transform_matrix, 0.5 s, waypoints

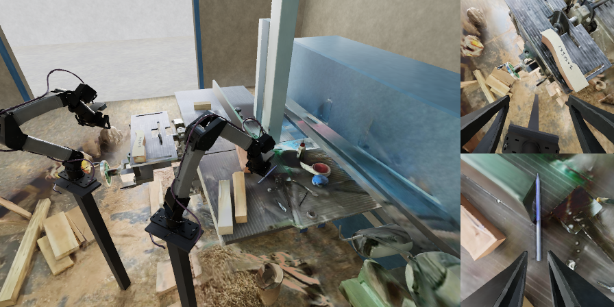R 426 -474 48, 44 -7 -90, -17 -99 -1, 29. L 210 311 207, 51 12 -86, 23 -97 1, 85. Camera -468 -782 832, 72 38 -58, 47 -88 0
right matrix: 0.883 -0.170 0.438 0.426 -0.158 -0.985 -0.065 -0.474 0.442 -0.012 -0.897 0.048; gripper: 0.029
left matrix: 0.831 0.233 0.506 0.210 0.202 -0.973 0.115 0.311 0.518 0.007 -0.855 0.207; gripper: 0.085

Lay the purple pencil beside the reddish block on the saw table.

right matrix: 0.871 -0.167 0.463 0.446 -0.147 -0.986 -0.078 -0.481 0.469 -0.001 -0.883 0.005; gripper: 0.028
left matrix: 0.831 0.232 0.506 0.210 0.202 -0.973 0.115 0.311 0.519 0.006 -0.855 0.207; gripper: 0.086
